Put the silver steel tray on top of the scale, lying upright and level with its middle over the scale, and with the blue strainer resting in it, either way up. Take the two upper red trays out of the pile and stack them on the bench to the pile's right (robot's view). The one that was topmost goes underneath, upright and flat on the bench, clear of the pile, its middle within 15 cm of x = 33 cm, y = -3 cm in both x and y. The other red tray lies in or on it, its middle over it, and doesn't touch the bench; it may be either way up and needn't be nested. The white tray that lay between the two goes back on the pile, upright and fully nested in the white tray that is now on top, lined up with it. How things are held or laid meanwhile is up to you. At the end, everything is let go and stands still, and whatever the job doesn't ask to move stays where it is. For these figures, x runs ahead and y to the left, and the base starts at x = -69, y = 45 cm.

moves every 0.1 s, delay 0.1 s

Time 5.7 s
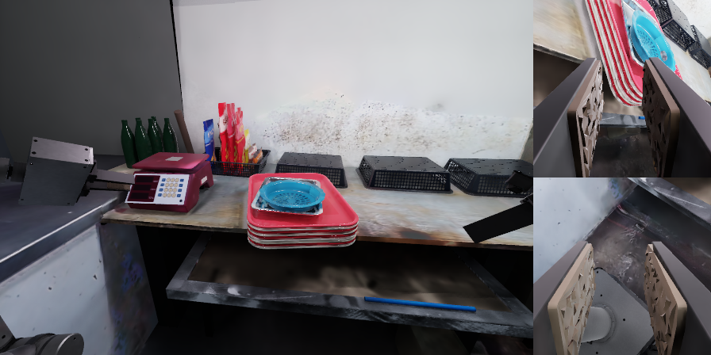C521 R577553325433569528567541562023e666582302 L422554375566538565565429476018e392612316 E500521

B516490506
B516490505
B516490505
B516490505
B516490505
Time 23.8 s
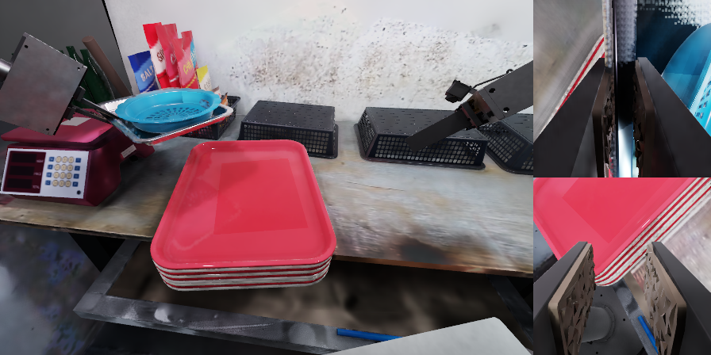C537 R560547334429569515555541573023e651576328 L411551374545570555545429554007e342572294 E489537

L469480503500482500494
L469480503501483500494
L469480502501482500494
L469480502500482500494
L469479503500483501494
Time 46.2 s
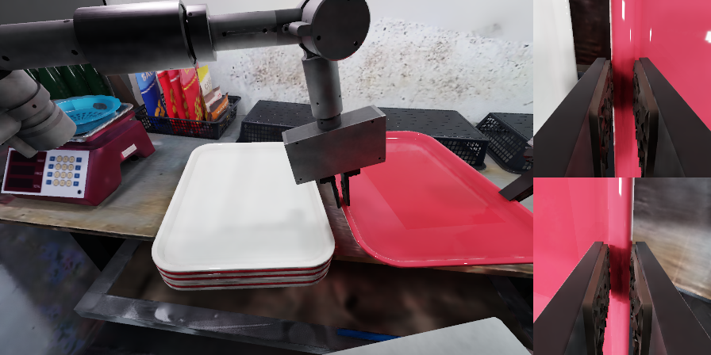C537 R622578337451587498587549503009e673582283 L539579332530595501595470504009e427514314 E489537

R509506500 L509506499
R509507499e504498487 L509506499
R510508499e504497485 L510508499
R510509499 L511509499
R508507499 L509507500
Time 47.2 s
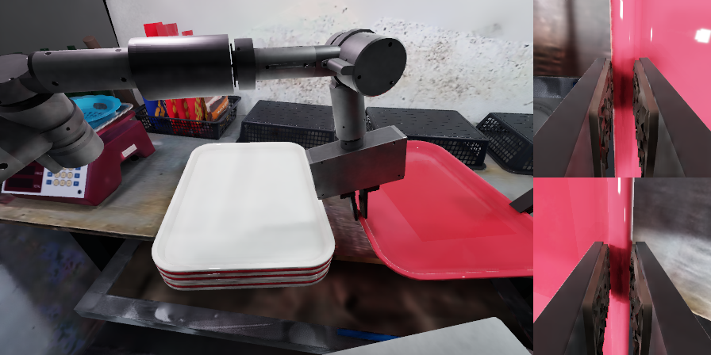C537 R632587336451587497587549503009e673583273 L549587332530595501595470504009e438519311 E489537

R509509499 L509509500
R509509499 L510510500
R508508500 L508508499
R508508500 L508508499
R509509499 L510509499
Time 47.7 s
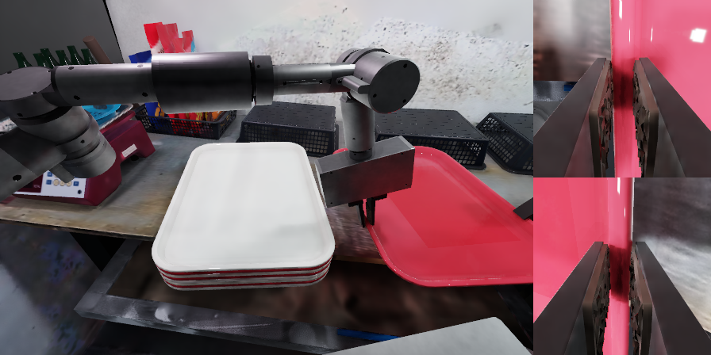C537 R636591336451587497587549503009e673584270 L553591332530595501595470504009e442521310 E489537

R509510499 L510510499
R507508499 L508508499
R507508499 L508507500
R507509500 L508508500
R507508500 L508509499
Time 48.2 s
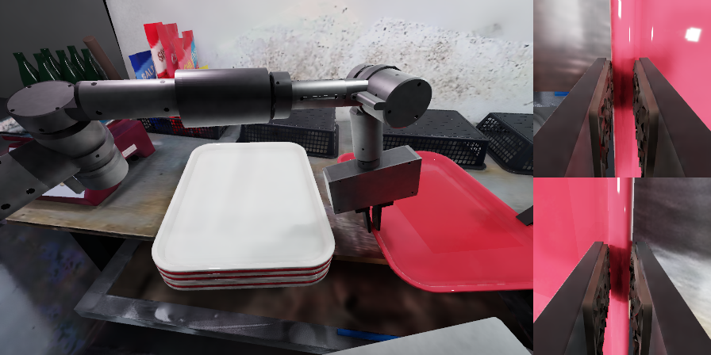C537 R641596335451587497587549503009e672585266 L558596331530595501595470504009e447524307 E489537

R506507499 L507508499
R504505499 L505505499
R503506500 L504505500
R503507500 L503507500
R502506500 L503507500
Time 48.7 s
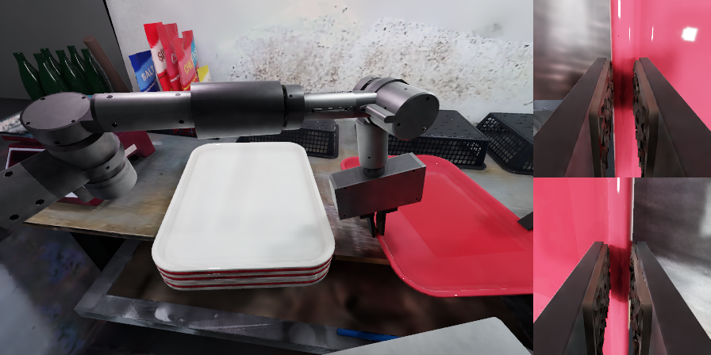C537 R643600335451587498587549503009e672586264 L560600331530595501595470504009e450526306 E489537

R502506500 L503506499
R502506500 L502505500
R502505500 L502505500
R502504500 L502505500
R501504500 L502504500
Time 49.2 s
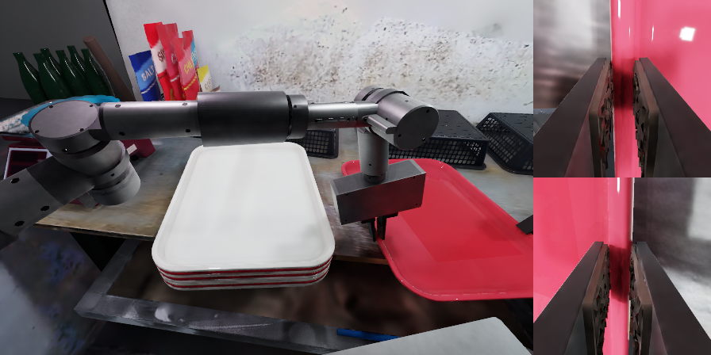C537 R644602335451587498587549503009e671586263 L561602331530595501595470504009e451528305 E489537

R500502500 L502502500
R500502500 L501502500
R500503500 L500503500
R500503500 L500503500
R500503500 L500503500
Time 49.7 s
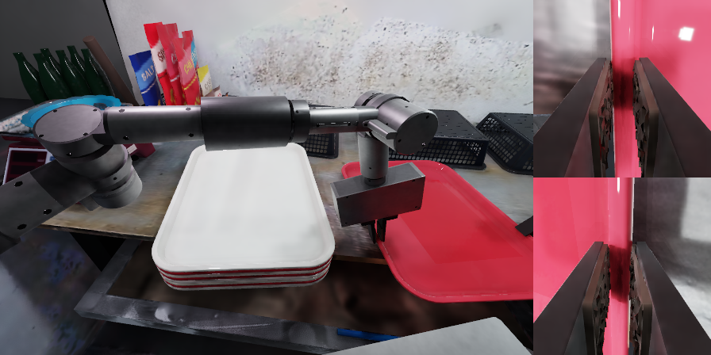C537 R645604335451587498587549503009e671587262 L562604331530595501595470504009e452529305 E489537

R500502500 L500502500
R500502500 L501502500e500495499
R500502500 L501502500e501495499
R499502500 L500502501
R499503500 L500502500
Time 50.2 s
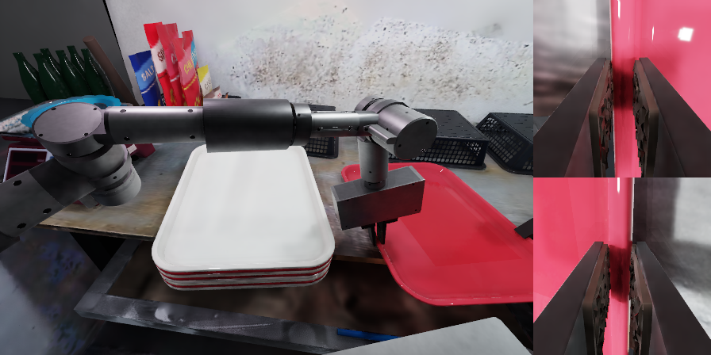C537 R645605335451587497587549504009e671587262 L562606331530595501595470504009e452528304 E489537

R500503500 L500502500
L500502500
R500502500 L500502500
hold
R500501500 L501502500
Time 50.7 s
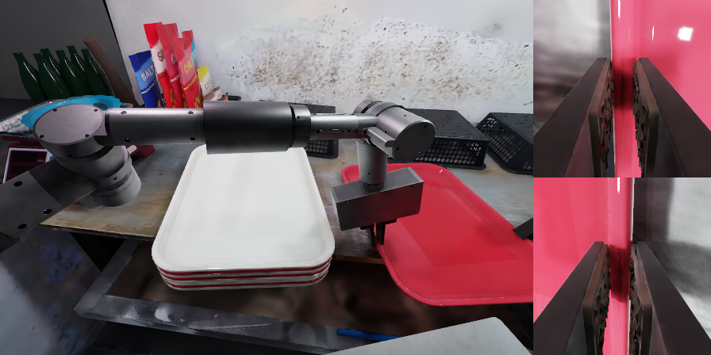C537 R645606335451587498587550504009e670588261 L562606331530595501595470504009e452529305 E489537

R500502500 L501502500
hold
hold
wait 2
R499500500500500500514 L500500500500500500514
R499500500500500500514 L500500500500500500514
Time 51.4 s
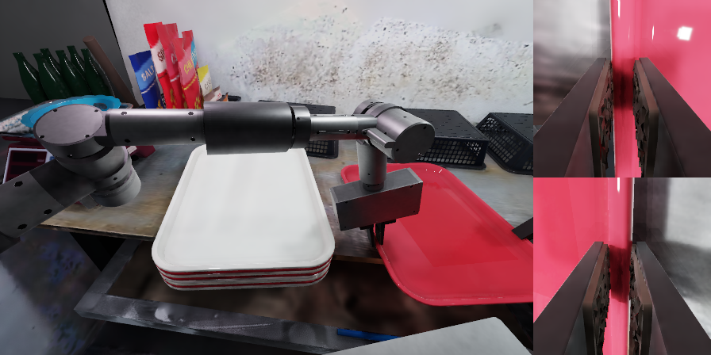C537 R645607335450587498587550504016e670588261 L562607331530595502595470504017e452529305 E489537

R500500500500500500505 L500500500500500500505
hold
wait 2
R500492500 L500493500
R500485500 L500485500
R494477501 L494476500
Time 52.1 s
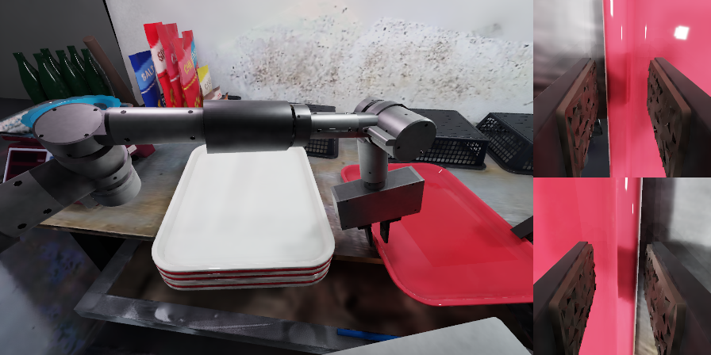C537 R644604335450586497586550503023e671587263 L563604331530595501595470504023e450527306 E489537

R487470502 L487470500
R476472502 L475471502
R466475502 L465474504
R462476502 L462475504
R462476502 L461476504
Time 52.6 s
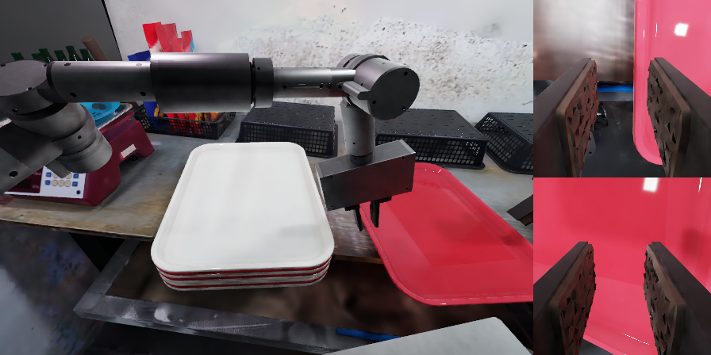C537 R630590336450586497586550503023e672585272 L549590331530595501595470503023e437518311 E489537

R462477503 L461476504
R463477503 L462476504
R463476502 L462476504
R462476502 L461475504
R470481502 L469480503
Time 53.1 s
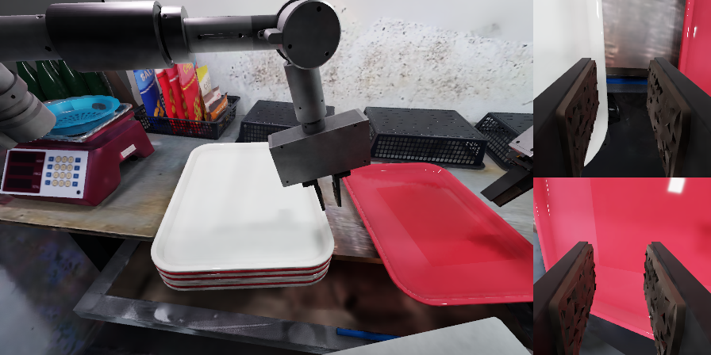C537 R610577337450586497586550503023e674580285 L528577333530595502595470503023e418511316 E489537

R477485501 L477485503
R488492501 L488493502
R498498500 L497499500
hold
hold
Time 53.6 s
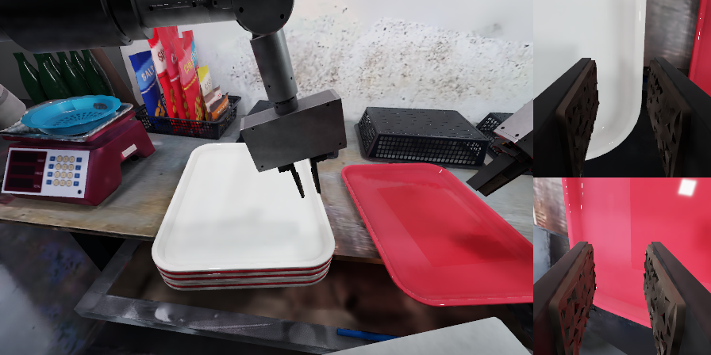C537 R604573338450586497586550504023e675575290 L522572334531595502595469504023e407509317 E489537

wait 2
L492500503e491503502
L470501510499501498500e468508505
L443503518498501497500e440514505
L419508522498499497500e420521500
L402514518e407526489
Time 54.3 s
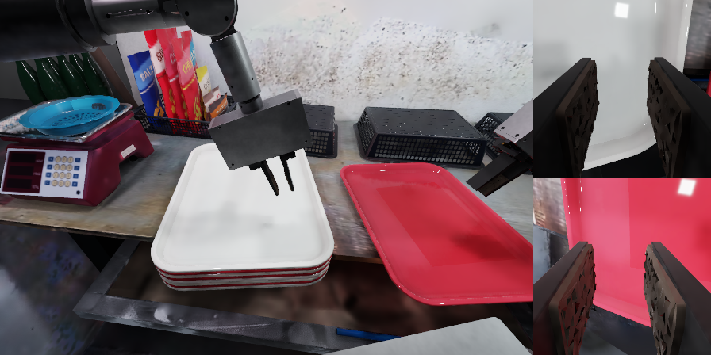C537 R604573338450586497586550504023e674575291 L505574338533594499594467503023e392513317 E489537

L394520510e403527476
L396524500501499501500e410523465
L407524492501498502500e423518459
L428520489501498503500e444512463
L456513491e468506475
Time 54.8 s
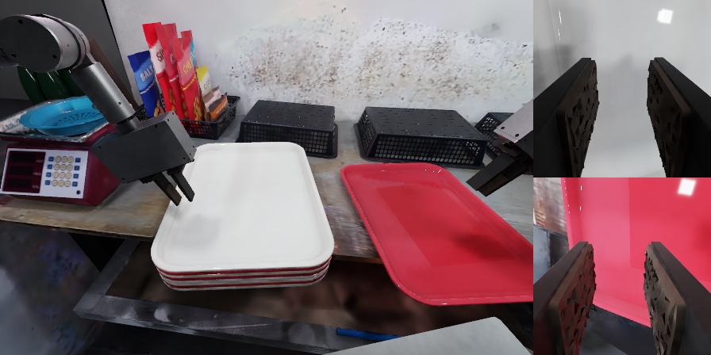C537 R603573338450586497586550504023e674575291 L450585339531595501595469504023e348524304 E489537

L483505497e488502490
L497501500
hold
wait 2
R497501501e499501502
R488502504e497502507
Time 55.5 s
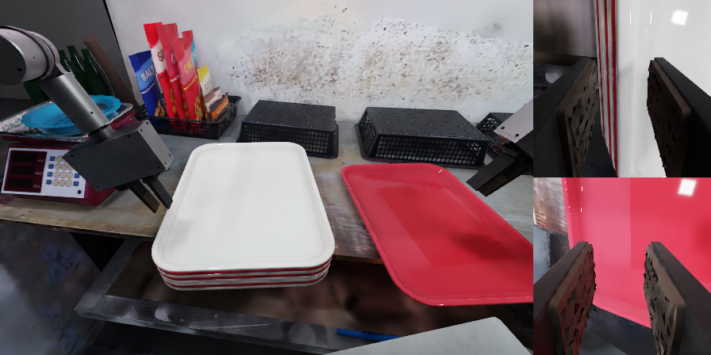C537 R603573338450587497586550504023e674576292 L446587338530595502595470504023e341525299 E489537

R478504507499500502500e494503514
R468505509e491504520
R459506510500499502500e489503526
R451507509500498502500e486502531
R447507507e484500535
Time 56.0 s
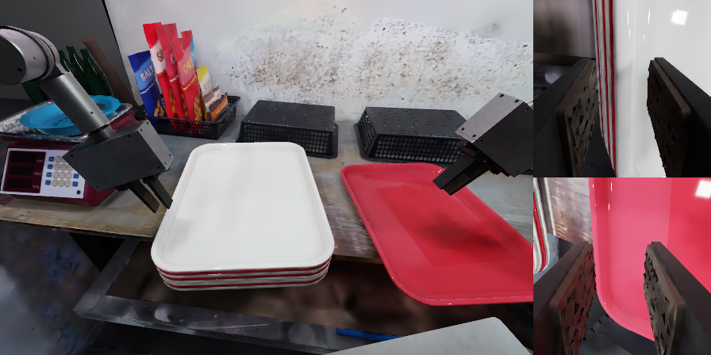C537 R584577342447585495585553503023e669577303 L446587338530595502595470504023e341525299 E489537

R444507506500499501500e482497537
R443507503e481494537
R444508500e480491537
R447508499500499499500e479488536
R451508497501499498500e480485535
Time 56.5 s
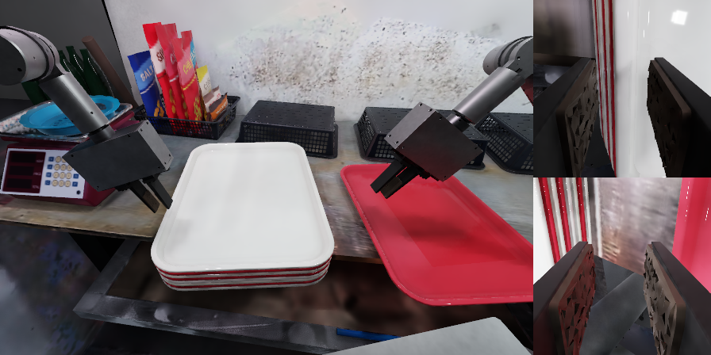C537 R554582344447585494585553503023e660574321 L446587338530595502595470504023e341525299 E489537

R456508497e481484530
R463508497502500499500e483485525
R469508497502501498500e485485521
R476507497e488486517
R483505498e492490511
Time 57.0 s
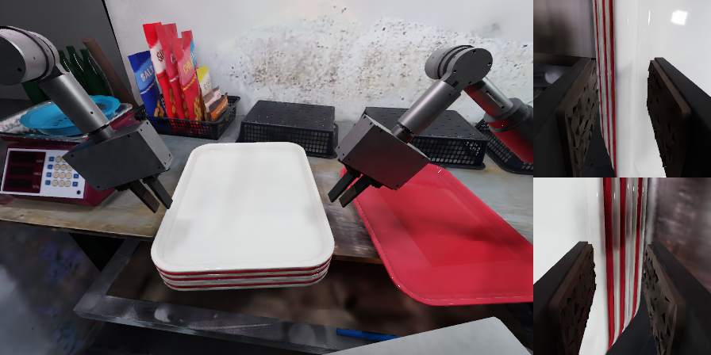C537 R535586342449586496586551504023e652567334 L446587338530595502595470505023e341525299 E489537

R491502499501501499500e495494507
R497501500e497498503
hold
hold
hold
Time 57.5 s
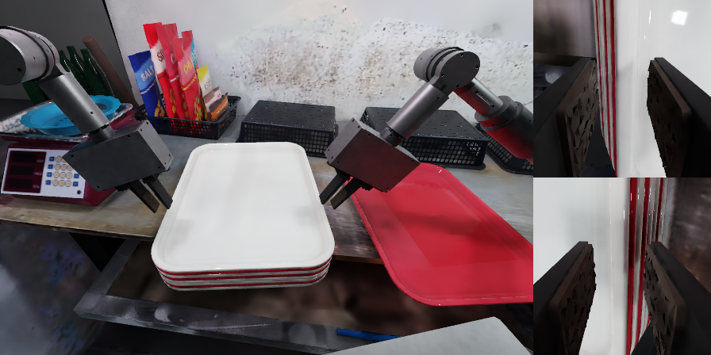C537 R533587342450586498586550504023e650565337 L446587338530595502595469504023e341525299 E489537

hold
R498502500 L501503500
R497505500 L501506500
R497506499 L501506500
R498505499 L502506500
R498504500 L502505500
R498504500e496509500 L501504500
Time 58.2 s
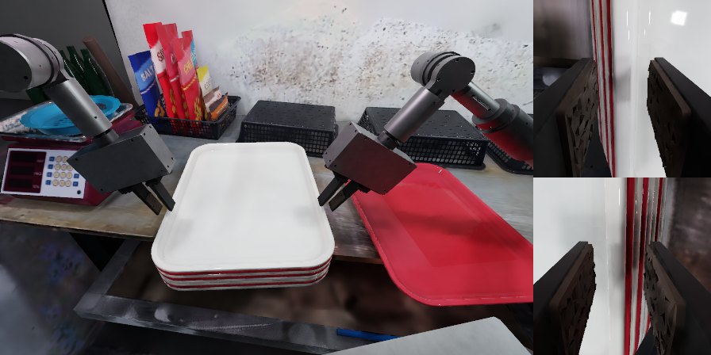C537 R532589342450587498587550504023e649566337 L447589338531595502595469504023e341526299 E489537

R498503500e495509499 L501504500
R498503500 L501504500
R498503500 L501503500
R498503499 L501503500
R499502500 L501503500
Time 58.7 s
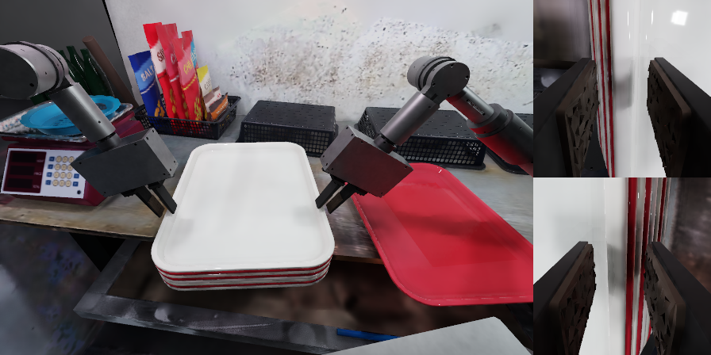C537 R531591342450587498587550504023e648568337 L447591338531595502595469504023e341527299 E489537

R499502500 L501502500
R499502500 L501502500
R499502500 L500503500
R499503500e497507499 L500503500
R498503500e496508499 L501502500
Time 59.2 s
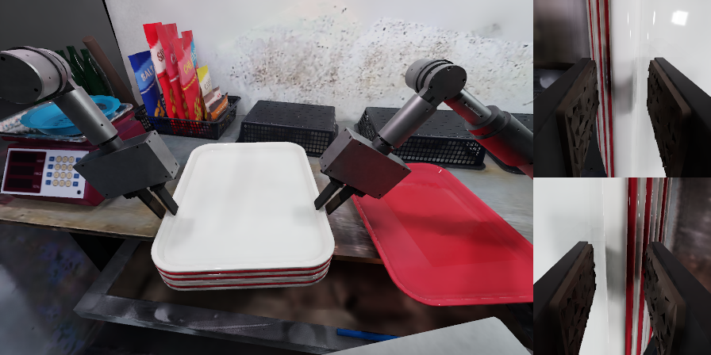C537 R531592342450587498587550504023e648569337 L448592338531595502595469504023e342527300 E489537

R498502499 L501502500
L500502500
R499502500 L500502500
R499502500 L501502500
R499502500 L501503500
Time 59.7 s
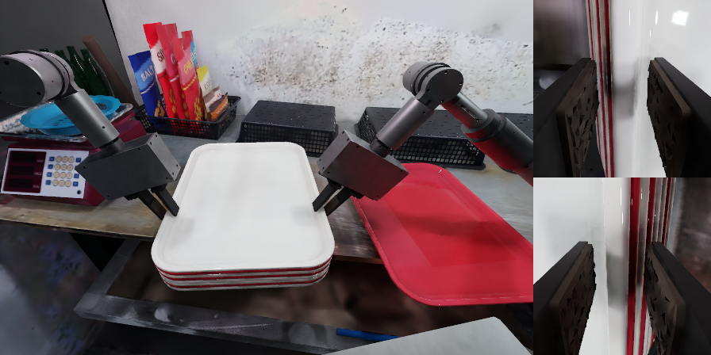C537 R530593342450587498587550504023e646571337 L448593338531595502595469504023e342528300 E489537

hold
R500501500500500500478 L500500500500500500477
R500500500500500500478 L500500500500500500477
R500500500500500500488 L500500500500500500488
R500500500500500500488 L500500500500500500488
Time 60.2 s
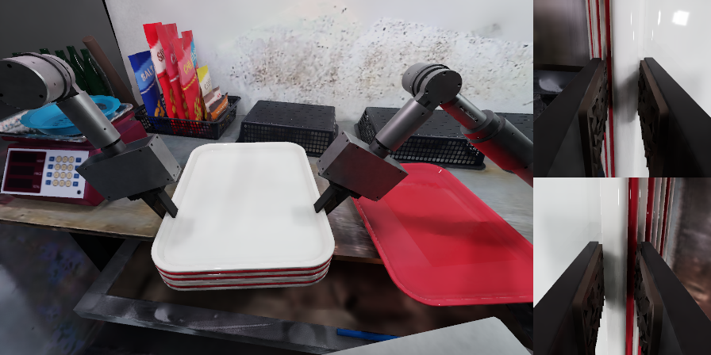C537 R530593342450587498587550504013e646571337 L448593338531595502595469504013e342528300 E489537

R500500500500500500488 L500500500500500500488
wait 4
R500496500 L500496500
R500492500 L500492500
R500487500 L500487500
R500482500 L500483500
R499489501 L500489500
R499497501 L500497500
hold
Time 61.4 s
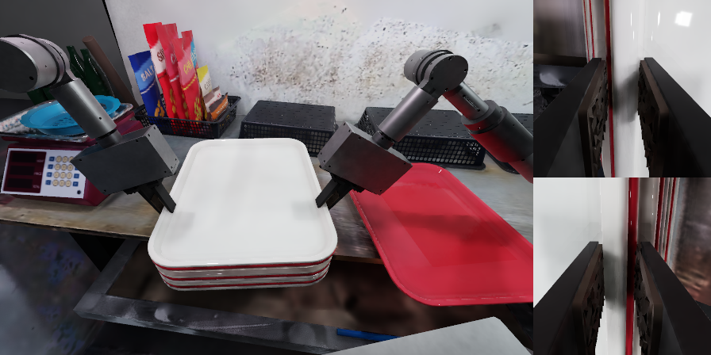C537 R530588342451587498587549503013e645568338 L448589338530595501595470504013e343526301 E489537

hold
R507494500 L508495500
R515490499 L516490499
R527484499 L527484499
R535479498 L535479499
R541476498 L542474498
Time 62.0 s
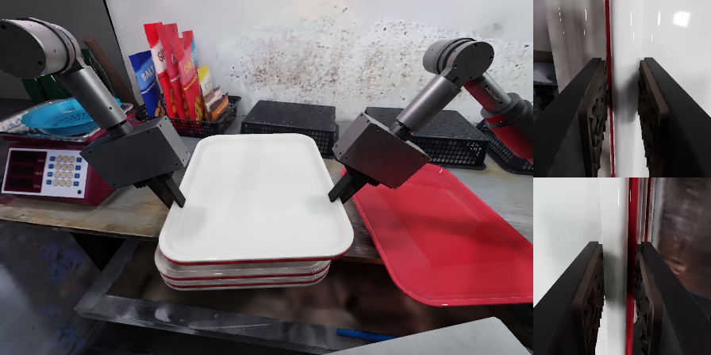C537 R541581341451587498587549503013e653564333 L459582337531595501595469504013e352522306 E489537

R545474498 L546472497
R546473498 L547472497
R546473497 L547472497
R546473498 L546472497
R546474498 L546471497
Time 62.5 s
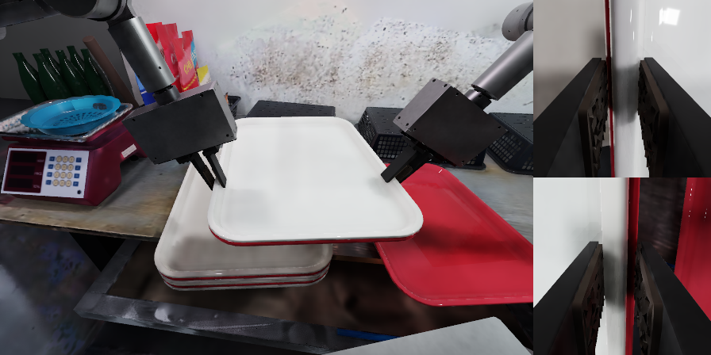C537 R565567340451587498587549503013e669556319 L483567336531595501595469504013e372514314 E489537

R532484498 L533482498
R518494499 L519493498
R513496499 L514496498
R513497499 L514496499
R509498499 L509497499
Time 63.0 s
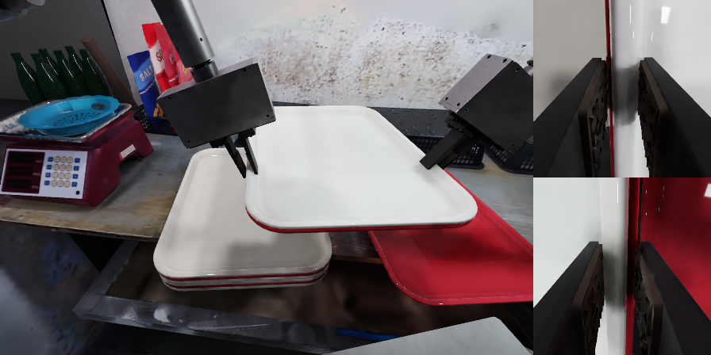C537 R577561339451587498587549503013e674555310 L495561335531595501595469504013e385509316 E489537

R510501499 L509500499
R513503500 L512503500
R513503500 L514503499
R510503499 L511502499
R510504499 L510504500
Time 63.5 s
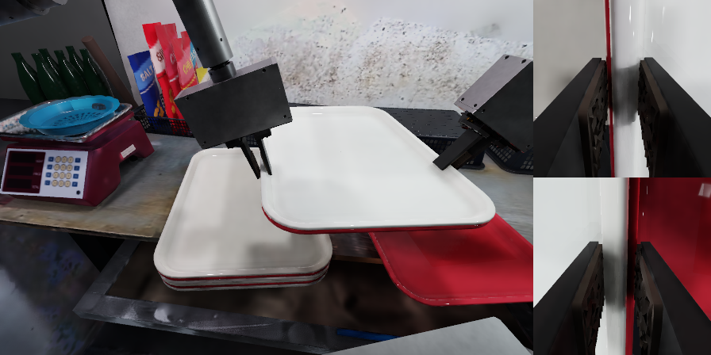C537 R583562339451587498587549503013e674559307 L501562335530595501595470504013e391509317 E489537

R512506499 L511506500
R512507499 L512507499
R509506499 L510506499
R510505499 L510506500
R511506499 L511506500
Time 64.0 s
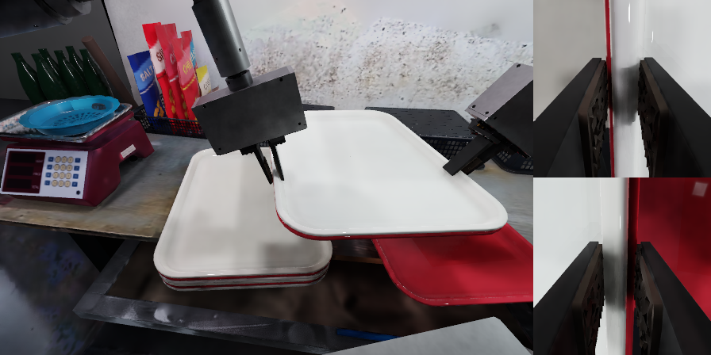C537 R588565338451587498587549503013e674565303 L507565334531595501595469504013e396509317 E489537

R512507499 L512507499
R510506499 L509506499
R509506499 L510506499
R511507500 L511506500
R512507500 L512506500
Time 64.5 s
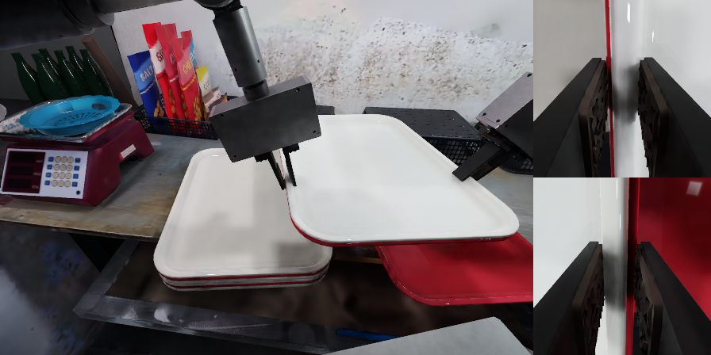C537 R594568338451587498587549503013e674570300 L512568334531595501595469504013e401510317 E489537

R509505499 L510506500
R509505499 L510506500
R511507499 L511506499
R512507499 L512507499
R510505499 L510506499
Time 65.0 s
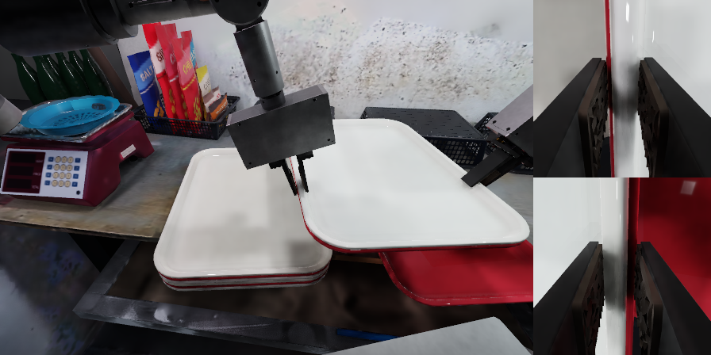C537 R600571337451587498587549503013e673574296 L518571334531595501595469504013e406511318 E489537

R509506499 L509506500
R511507499 L511506500
R512507499 L512507499
R509505499 L510505499
R509505499 L510505500
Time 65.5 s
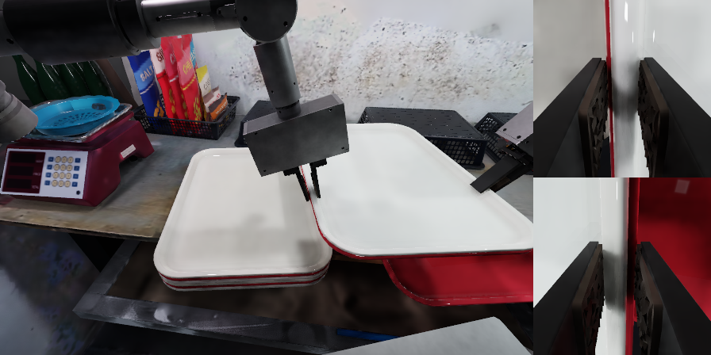C537 R606574337451587498587549503013e673578291 L524574333531595501595469504013e412513317 E489537

R511506499 L511507500
R512507499 L512507499
R509506499 L510505500
R509506499 L510506500
R511506499 L512507499
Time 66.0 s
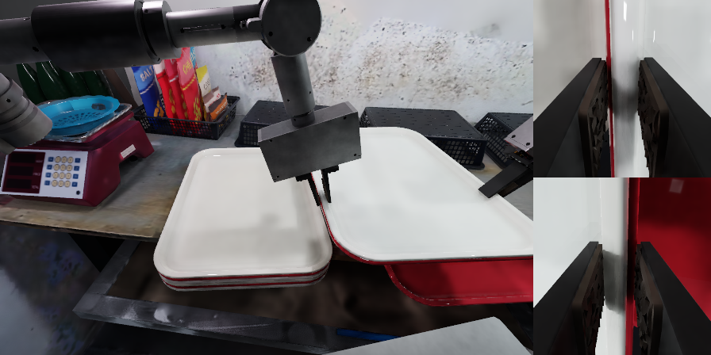C537 R611577337451587498587549503013e672581288 L529577333531595501595469504013e417514317 E489537

R512506499 L512507499
R510505499 L510505500
R509506499 L510505499
R511507499 L511507499
R512507499 L512507500
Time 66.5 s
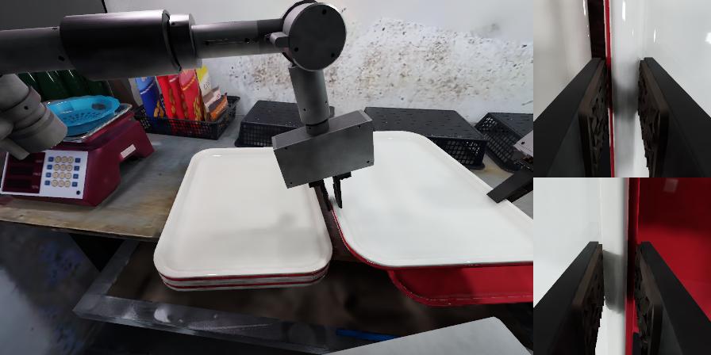C537 R617580336451587498587549503013e672583284 L535580333531595501595469504013e422515316 E489537

R509505499 L510505500
R509505499 L510506499
R511507499 L511507499
R511507499e503498487 L512507499
R509505499e504496488 L510506500
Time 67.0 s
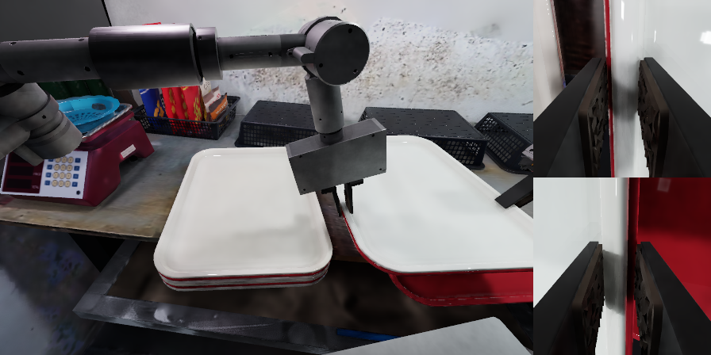C537 R623584336451587498587549503013e671585280 L541584332530595501595470504013e429517314 E489537

R509506498 L510506500
R510507499 L511507499
R511508499 L512508499
R509506499 L510507500
R509506499 L509506499
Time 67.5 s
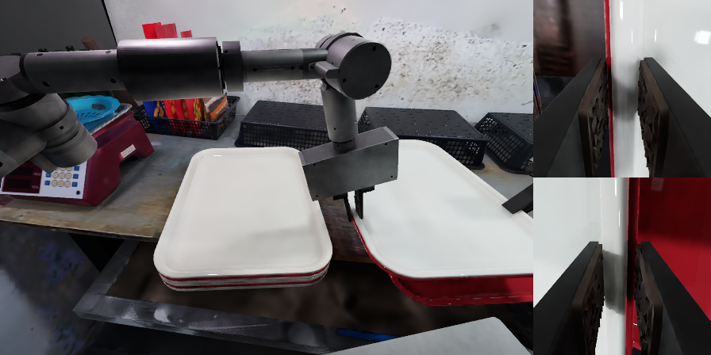C537 R628587336451587498587549503013e672585275 L546587332531595501595469504013e434519313 E489537

R510507499e503497489 L511507499
R511508498e503497488 L512508499
R509506498 L509507499
R508506499 L509507500
R510507499 L511507500
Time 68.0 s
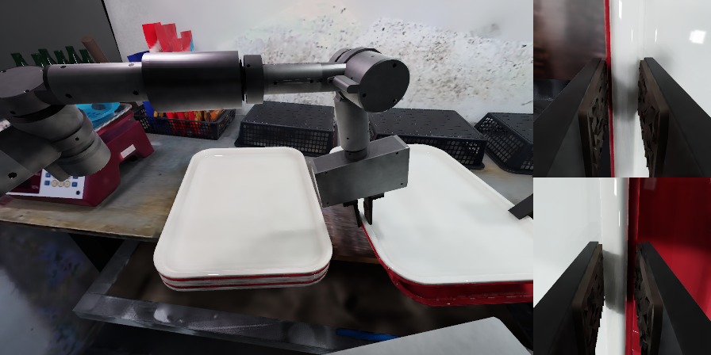C537 R634591335451587498587549503013e672585270 L552591332531595501595469504013e440521311 E489537

R511508499 L512508499
R509506499 L509506499
R508506499 L509506499
R508507499 L510508500
R508508499 L509508500
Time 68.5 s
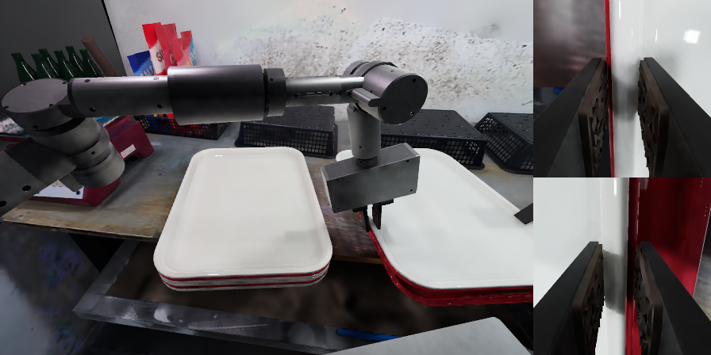C537 R639595335451587498587549503013e672585267 L557595331531595501595469505013e445524308 E489537

R508507499e502497492 L508507499
R505504499e502496494 L506504499
R504504498 L505505499
R503506499 L504507500
R503506499 L504506500
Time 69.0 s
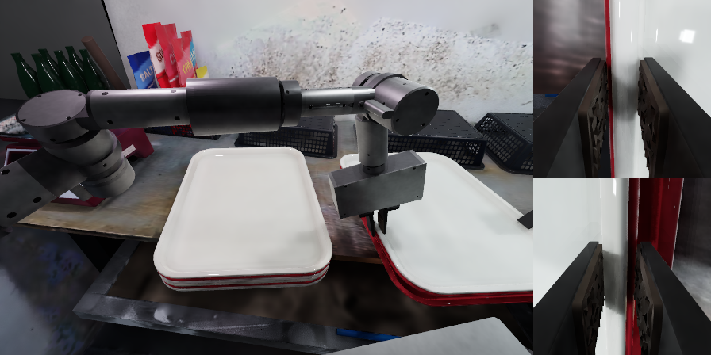C537 R642598335451587498587549503013e672585265 L560598331531595501595469505013e449526306 E489537

R503505499 L503506500
R502505499 L503505500
R502505499 L503505500
R502504499 L502505500
R501503500 L502504500
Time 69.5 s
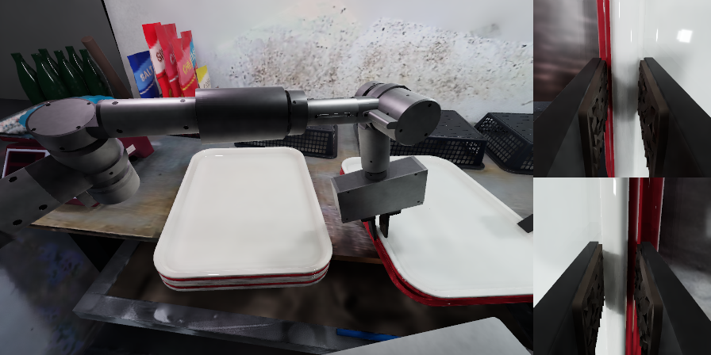C537 R644601335451587498587549503013e672586263 L562601331531595501595469505013e451527305 E489537

R500502500 L502502501
R500502499 L501502501
R500503499 L500503500
R500503499 L500503500
R499503499 L500503500
